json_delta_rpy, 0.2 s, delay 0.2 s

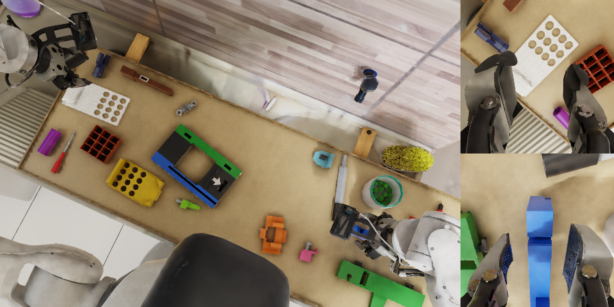R 334 -273 72, 0 25 -97, 100 -2 -1, 47. L 388 442 208, 29 -30 -91, -71 -70 0, 38. Camera 189 1 1060, 19 8 -98, 40 -91 0

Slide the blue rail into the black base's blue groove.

{"right": {"position": {"x": 0.7, "y": 0.6, "z": -2.3}}, "left": {"grip": 0.33}}
